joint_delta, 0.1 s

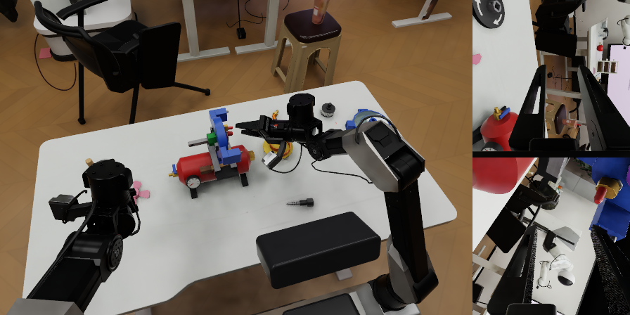R joints 19 127 -73 -35 36 -125, 482 -62 135, 51 82 -26, -20 41 89, 46. L joints -18 85 -54 -4 32 -92, 370 290 236, 88 29 -38, 42 -11 90, 27. Camera -51 109 805, 55 -16 -82, -27 -96 0

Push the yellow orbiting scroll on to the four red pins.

R520487465605411489501 L500500500500500500501
